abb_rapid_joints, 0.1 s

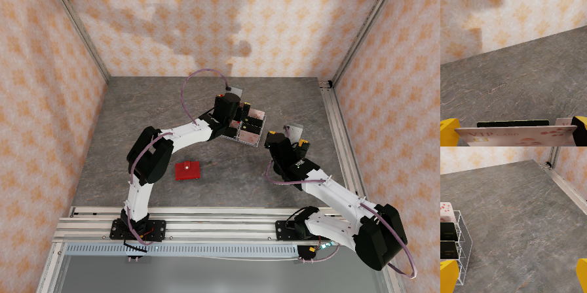R joints 34 59 35 -15 46 30, 298 -246 174, 85 -30 -44, -32 -95 2, 93. L joints -40 118 88 5 -23 -9, 476 -54 168, 87 -28 -41, -33 -94 -4, 84. Camera -165 1 938, 49 0 -87, 1 -100 0
T_ROB_R: MoveAbsJ [34.2,59.5,35.0,-14.8,46.4,29.9], vmax, fine, tool0;
T_ROB_R: g_MoveTo 92.9;
T_ROB_L: MoveAbsJ [-39.6,118.1,88.1,4.6,-22.8,-8.6], vmax, fine, tool0;
T_ROB_L: g_MoveTo 84.4;

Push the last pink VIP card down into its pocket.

T_ROB_R: g_MoveTo 93.0;
T_ROB_L: MoveAbsJ [-38.9,116.4,91.7,-6.8,-20.7,-11.9], vmax, fine, tool0;
T_ROB_L: g_MoveTo 82.3;
